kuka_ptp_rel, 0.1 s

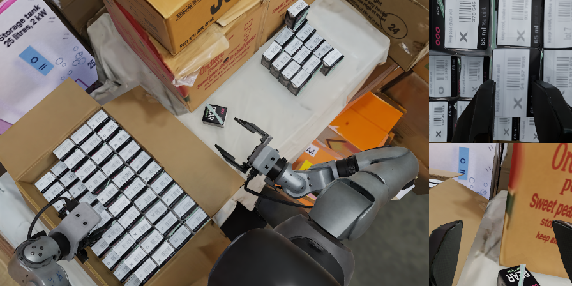R joints 13 -53 37 -37 11 -16 -49, 227 -157 158, 100 4 5, 3 -99 14, 63. L joints -91 60 -83 39 -36 -2 -82, 327 163 117, -8 -47 -88, -99 12 3, 23. Camera 155 -19 854, 12 -15 -98, -78 -63 0

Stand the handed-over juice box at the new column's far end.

R: GRIP(64.3)
L: PTP_REL {A1 0.37, A2 -0.06, A3 -0.07, A4 0.11, A5 0.02, A6 -0.23, A7 0.35}
L: GRIP(18.5)
